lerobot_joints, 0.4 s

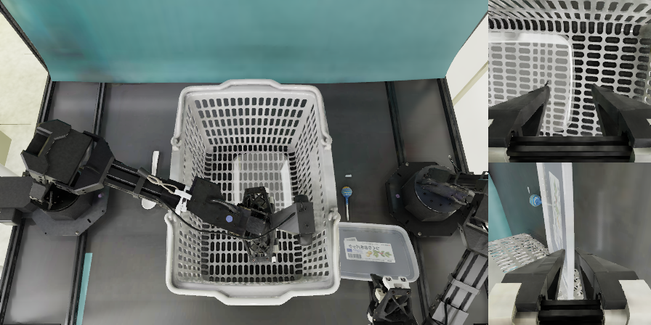R joints 64 23 11 -21 102 -107, -220 -284 105, 78 2 -63, -63 7 -77, 7. L joints -18 25 -13 17 65 -26, -106 -49 143, 18 -31 -93, -98 -8 -16, 44. Camera -313 3 992, 40 1 -92, 0 -100 -1
{"right_j1.pos": 64.4, "right_j2.pos": 22.8, "right_j3.pos": 11.3, "right_j4.pos": -20.9, "right_j5.pos": 102.3, "right_j6.pos": -107.5, "right_grip.pos": 10, "left_j1.pos": -18.0, "left_j2.pos": 25.3, "left_j3.pos": -13.4, "left_j4.pos": 17.0, "left_j5.pos": 64.8, "left_j6.pos": -26.2, "left_grip.pos": 67}

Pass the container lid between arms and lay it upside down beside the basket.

{"right_j1.pos": 64.0, "right_j2.pos": 27.5, "right_j3.pos": 8.8, "right_j4.pos": -22.2, "right_j5.pos": 103.9, "right_j6.pos": -111.8, "right_grip.pos": 0, "left_j1.pos": -17.9, "left_j2.pos": 26.8, "left_j3.pos": -12.9, "left_j4.pos": 15.1, "left_j5.pos": 64.6, "left_j6.pos": -26.0, "left_grip.pos": 67}
